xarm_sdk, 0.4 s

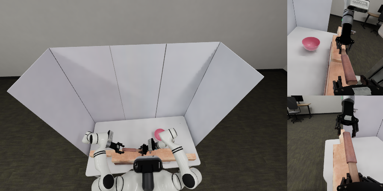R 273 42 247, 2 78 -62, 100 -3 0, 23. L 278 199 294, -13 -76 -64, -97 -4 24, 55. Camera -77 34 1421, 66 -4 -75, -5 -100 1
right.set_servo_cartesian([273.0, 42.3, 247.4, 179.8, -51.4, 88.6])
right.set_gripper_position(312)
left.set_servo_cartesian([278.0, 199.5, 294.3, 159.2, -46.6, -72.2])
left.set_gripper_position(740)

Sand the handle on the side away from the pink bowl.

right.set_servo_cartesian([273.0, 42.2, 247.4, 179.8, -51.4, 88.6])
right.set_gripper_position(0)
left.set_servo_cartesian([277.6, 194.8, 289.5, 158.1, -46.4, -71.6])
left.set_gripper_position(725)
